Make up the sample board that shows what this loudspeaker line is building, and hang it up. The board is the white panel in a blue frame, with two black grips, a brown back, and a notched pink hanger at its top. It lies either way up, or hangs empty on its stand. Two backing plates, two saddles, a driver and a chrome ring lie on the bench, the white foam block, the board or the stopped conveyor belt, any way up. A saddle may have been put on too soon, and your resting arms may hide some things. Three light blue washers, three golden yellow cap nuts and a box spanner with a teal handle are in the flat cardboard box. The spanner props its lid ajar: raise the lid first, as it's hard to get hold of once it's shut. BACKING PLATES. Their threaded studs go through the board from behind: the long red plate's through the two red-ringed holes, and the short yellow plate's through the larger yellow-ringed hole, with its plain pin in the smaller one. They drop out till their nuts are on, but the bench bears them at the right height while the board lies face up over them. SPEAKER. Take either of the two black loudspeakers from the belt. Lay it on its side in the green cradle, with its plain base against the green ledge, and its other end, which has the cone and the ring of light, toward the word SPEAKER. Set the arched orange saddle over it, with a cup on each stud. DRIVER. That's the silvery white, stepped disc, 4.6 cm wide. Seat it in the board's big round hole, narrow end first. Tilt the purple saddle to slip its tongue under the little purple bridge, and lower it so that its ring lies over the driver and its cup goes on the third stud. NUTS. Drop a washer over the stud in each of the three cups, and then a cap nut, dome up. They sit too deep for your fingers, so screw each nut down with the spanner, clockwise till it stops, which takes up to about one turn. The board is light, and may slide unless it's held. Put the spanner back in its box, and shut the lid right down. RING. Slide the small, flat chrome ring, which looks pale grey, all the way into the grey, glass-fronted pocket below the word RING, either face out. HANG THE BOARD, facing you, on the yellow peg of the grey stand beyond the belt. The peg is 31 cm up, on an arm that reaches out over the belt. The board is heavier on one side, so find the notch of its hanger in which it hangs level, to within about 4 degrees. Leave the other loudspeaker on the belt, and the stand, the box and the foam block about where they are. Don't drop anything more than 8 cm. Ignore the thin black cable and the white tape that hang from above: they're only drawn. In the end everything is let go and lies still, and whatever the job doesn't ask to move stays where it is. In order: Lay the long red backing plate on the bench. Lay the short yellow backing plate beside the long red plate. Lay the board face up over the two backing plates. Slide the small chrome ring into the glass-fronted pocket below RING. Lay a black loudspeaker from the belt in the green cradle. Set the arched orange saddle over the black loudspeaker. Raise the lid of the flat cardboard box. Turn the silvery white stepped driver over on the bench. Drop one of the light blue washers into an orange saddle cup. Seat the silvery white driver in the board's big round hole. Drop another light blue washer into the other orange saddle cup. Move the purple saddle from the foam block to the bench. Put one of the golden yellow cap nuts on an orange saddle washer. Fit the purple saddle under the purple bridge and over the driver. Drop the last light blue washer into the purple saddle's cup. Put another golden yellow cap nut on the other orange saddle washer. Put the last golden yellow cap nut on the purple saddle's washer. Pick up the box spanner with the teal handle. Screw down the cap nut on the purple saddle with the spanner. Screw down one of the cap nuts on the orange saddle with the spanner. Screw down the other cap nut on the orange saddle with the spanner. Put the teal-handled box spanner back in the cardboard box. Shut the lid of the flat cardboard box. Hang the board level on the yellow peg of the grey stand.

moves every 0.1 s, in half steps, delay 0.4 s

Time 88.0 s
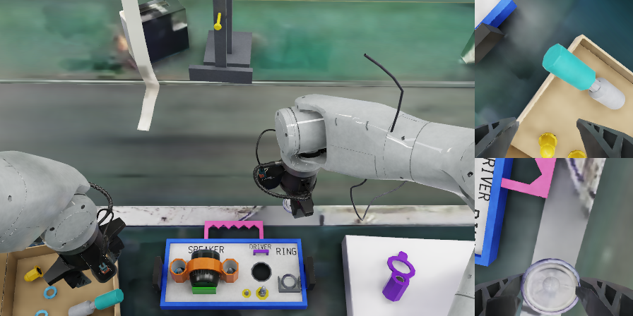C554 R534700357501600500476500597046e583600309 L437694321500600500428500430046e436560280

R454490415499458501490e500502500 L444508497
R458494423497464503490 L479502500
R477498456500480500490
R491498484500492500490
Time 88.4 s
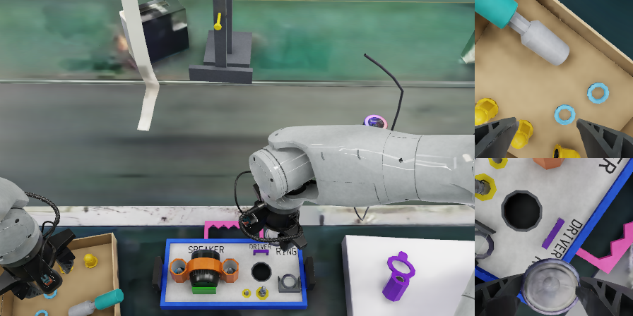C554 R523698339501600500446500584046e583595307 L415699319499600499429499429046e422565278

hold
hold
hold
hold
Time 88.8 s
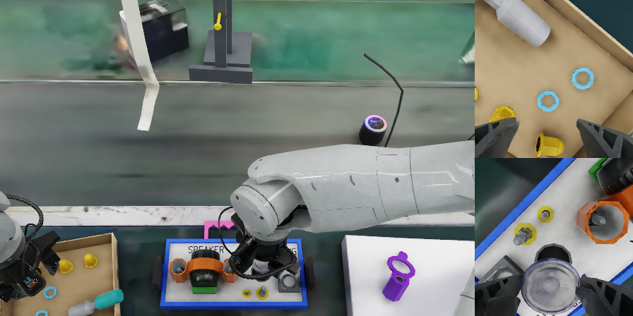C554 R517697327500600499430501572046e582595307 L411700318499600500430499428046e419566278

R500528500500500500507
R500556500
R503564495
R503554495
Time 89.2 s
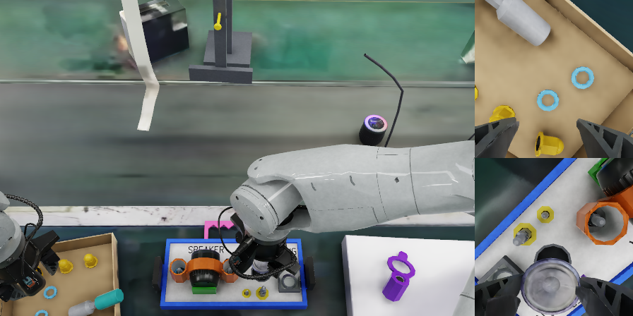C554 R517697326500600499430501571046e582595307 L410700318499600500430499428046e419566278

R500530497
R502514496e504516504
Re506510500
R499502496
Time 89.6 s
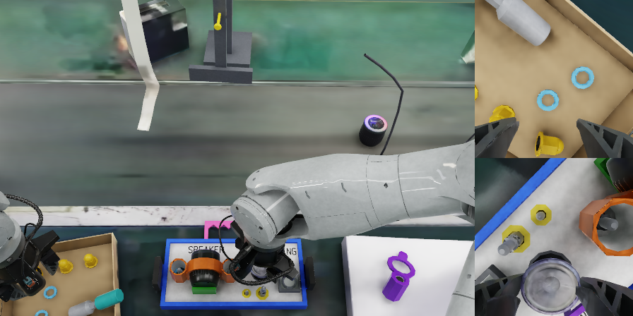C554 R516705327500600500430500571046e581599309 L410700318499600500430499428046e419566278

hold
hold
hold
hold
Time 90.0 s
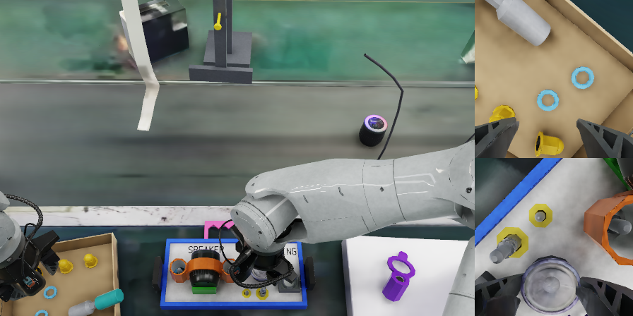C554 R517708327500600500430500571046e581602310 L410700318499600500430499428046e419566278

R500500500500500500514
R500500500500500500512
R500500500500500500508
hold
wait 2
